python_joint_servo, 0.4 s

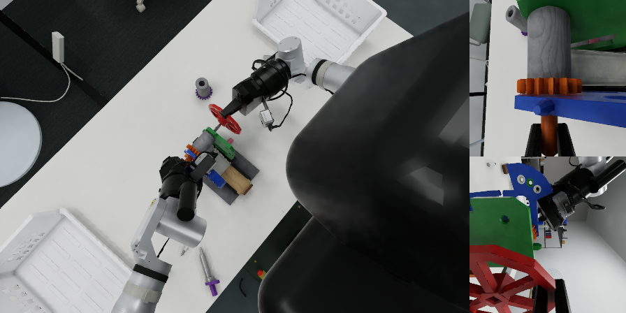R joints -38 -27 9 -44 -126 83 59, 366 -96 207, 15 99 0, -3 0 100, 9. L joints -48 56 -63 -111 22 42 103, 364 91 153, 47 -41 -78, -86 -2 -51, 16. Camera 170 86 932, 13 -14 -98, -75 -66 0
right.servo_j([-0.660, -0.469, 0.163, -0.772, -2.204, 1.447, 1.027])
right.gripper.move(0.009)
left.servo_j([-0.831, 0.980, -1.092, -1.938, 0.380, 0.732, 1.798])
left.gripper.move(0.016)

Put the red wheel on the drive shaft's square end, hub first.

right.servo_j([-0.653, -0.459, 0.168, -0.797, -2.198, 1.426, 1.036])
right.gripper.move(0.000)
left.gripper.move(0.000)
